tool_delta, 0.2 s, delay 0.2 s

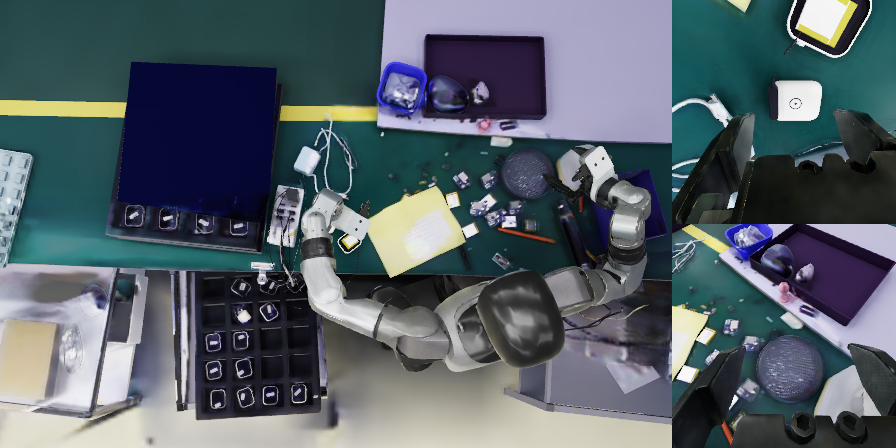R 464 1238 331, -53 60 60, 77 3 64, 81. L -18 1367 239, 0 100 -1, -48 0 -88, 61. Camera 1400, 0 99 16, 100 0 0

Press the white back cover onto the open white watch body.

L502504516499500502499
